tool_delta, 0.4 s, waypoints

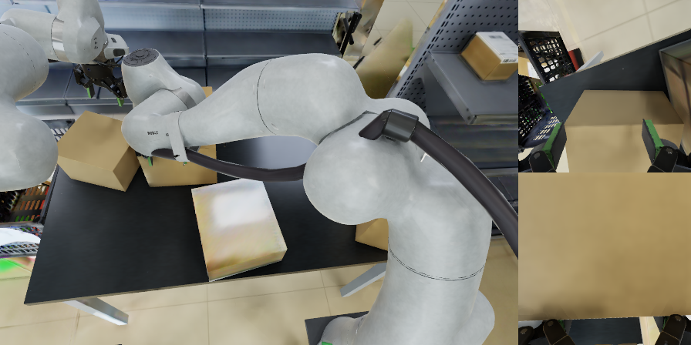R -190 708 493, 0 100 0, 99 0 13, 88. L -414 694 709, -11 99 2, 97 11 -20, 88. Camera 862, 8 83 55, 99 -10 0

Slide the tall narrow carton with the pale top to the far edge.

R479501494500500504500 L500500500500500500500
